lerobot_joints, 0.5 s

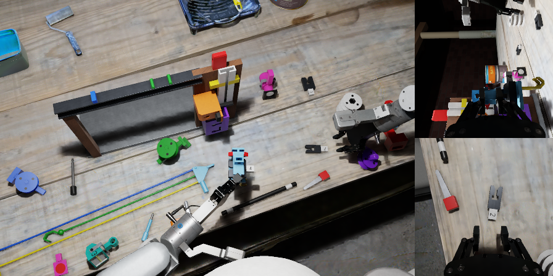R joints 60 80 -75 -73 26 -4 74, 387 -446 72, 10 44 -89, 98 -18 2, 32. L joints -39 41 84 -115 45 11 8, 347 -114 178, 45 -90 1, 2 -1 -100, 16. Camera 119 34 1067, 37 -12 -92, -31 -95 0
{"right_j1.pos": 59.9, "right_j2.pos": 79.7, "right_j3.pos": -74.8, "right_j4.pos": -73.4, "right_j5.pos": 25.6, "right_j6.pos": -4.1, "right_j7.pos": 73.7, "right_grip.pos": 46, "left_j1.pos": -39.2, "left_j2.pos": 41.1, "left_j3.pos": 84.1, "left_j4.pos": -114.9, "left_j5.pos": 45.3, "left_j6.pos": 10.6, "left_j7.pos": 7.9, "left_grip.pos": 23}

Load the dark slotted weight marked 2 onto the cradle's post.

{"right_j1.pos": 60.9, "right_j2.pos": 80.3, "right_j3.pos": -77.9, "right_j4.pos": -71.0, "right_j5.pos": 31.5, "right_j6.pos": -0.4, "right_j7.pos": 72.1, "right_grip.pos": 45, "left_j1.pos": -39.2, "left_j2.pos": 41.1, "left_j3.pos": 84.1, "left_j4.pos": -114.9, "left_j5.pos": 45.3, "left_j6.pos": 10.6, "left_j7.pos": 7.9, "left_grip.pos": 0}
